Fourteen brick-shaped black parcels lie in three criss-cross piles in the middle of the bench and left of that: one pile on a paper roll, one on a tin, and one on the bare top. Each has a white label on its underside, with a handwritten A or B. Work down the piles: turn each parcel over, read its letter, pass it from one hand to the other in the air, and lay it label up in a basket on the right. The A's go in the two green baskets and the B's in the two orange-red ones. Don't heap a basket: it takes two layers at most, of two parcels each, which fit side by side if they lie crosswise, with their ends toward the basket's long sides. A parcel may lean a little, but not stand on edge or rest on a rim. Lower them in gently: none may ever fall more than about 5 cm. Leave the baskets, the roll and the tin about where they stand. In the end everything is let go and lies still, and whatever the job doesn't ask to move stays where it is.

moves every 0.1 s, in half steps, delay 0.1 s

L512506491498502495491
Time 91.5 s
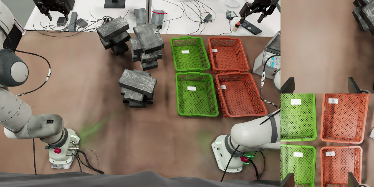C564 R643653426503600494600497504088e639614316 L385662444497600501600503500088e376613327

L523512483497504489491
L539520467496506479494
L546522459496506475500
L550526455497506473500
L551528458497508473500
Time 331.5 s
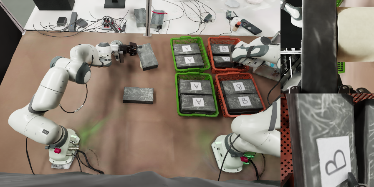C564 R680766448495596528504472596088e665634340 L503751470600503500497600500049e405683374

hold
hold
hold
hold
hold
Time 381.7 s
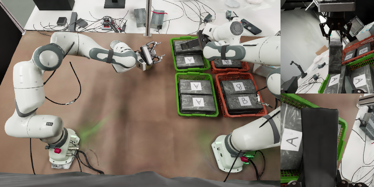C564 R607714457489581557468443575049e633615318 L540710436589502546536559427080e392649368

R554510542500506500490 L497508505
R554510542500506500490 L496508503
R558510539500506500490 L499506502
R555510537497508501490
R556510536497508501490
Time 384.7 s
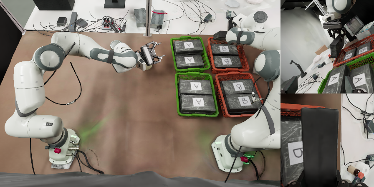C564 R674725482515584552503448585049e643631343 L540711436589502546536558427080e393650368

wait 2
R502514501504500500490
R503528499510502499490
R504552497519502499490
R503564495526502499490
R503568495526502499490
R503566495523502499490
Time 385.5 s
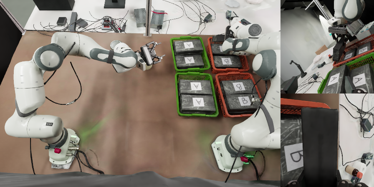C564 R674736482516576563503436577049e643634346 L540711436589502546536558427080e393650368

R501550498513500501490
R500536500506500501490
R504516497502500501516
R502514492497500501516
R502524492497500501534
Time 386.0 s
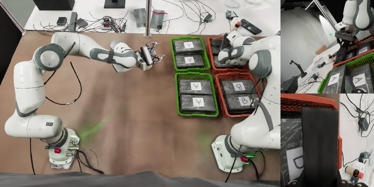C564 R675746481517570569504429571052e645640351 L540711436589502546536558427080e393650368

R502526497500500500528
R500526500502500501524
R498528499502500501515
R499522497500500500507
R498510499
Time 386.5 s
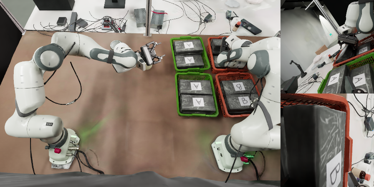C564 R675752480517571569504430571088e646643354 L540711436589502546536558427080e393650368

R500508500
R500510500
R500518500
R499516502
R500512500
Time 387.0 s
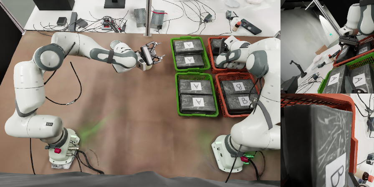C564 R675755480517571569504430571088e646645355 L540711436589502546536558427080e393650368

R500506500
hold
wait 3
R501498487
R499496474
R497478460
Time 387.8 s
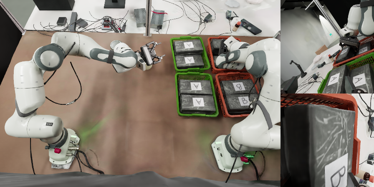C564 R675756479517571569504430571088e646645355 L540711436589502546536558427080e393650368

R497458457
R497440469
R497436480
R497436489
R499438490
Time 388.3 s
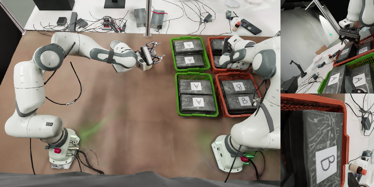C564 R675743473517570569504429571088e645635346 L540711436589502546536558427080e393650368

R500438488
R499438490
R498436492
R497438494
R498466495
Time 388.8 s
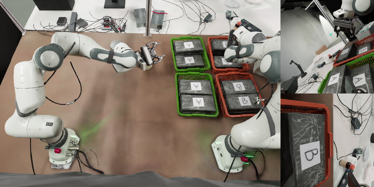C564 R675726472517570569504429571088e644626338 L540711436589502546536558427080e393650368

R498494495
R499510497
hold
hold
hold
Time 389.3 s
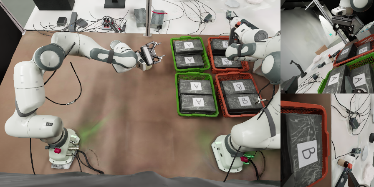C564 R675723472517571569504430571088e643625335 L540711436589502546536558427080e393650368

hold
hold
hold
hold
hold
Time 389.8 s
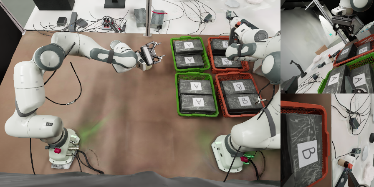C564 R675723472517571569504430571088e643624335 L540711436589502546536558427080e393650368

hold
hold
hold
hold
hold
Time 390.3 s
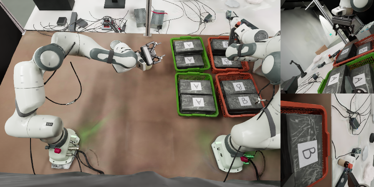C564 R675723472517571569504430571088e643624335 L540711436589502546536558427080e393650368

done
